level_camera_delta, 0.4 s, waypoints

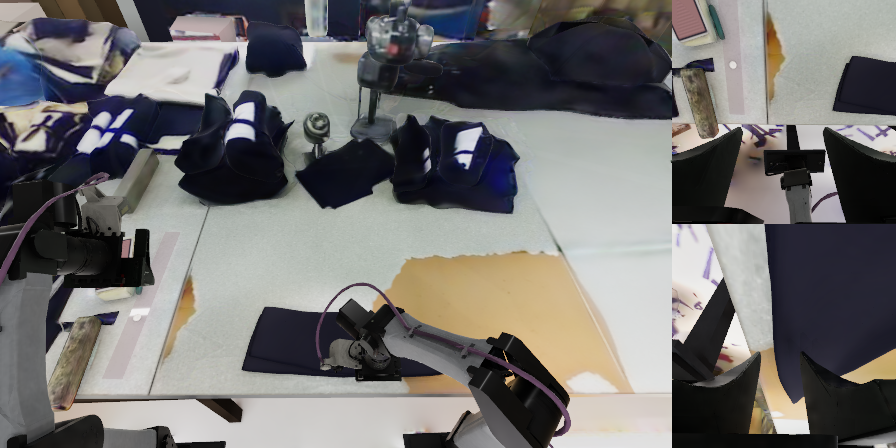R 129 842 237, 3 100 -2, 0 2 100, 41. L -400 557 322, 0 86 51, 100 0 1, 87. Camera 883, 0 77 63, 100 0 0

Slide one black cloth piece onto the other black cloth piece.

R503460504506504505501 L500500500
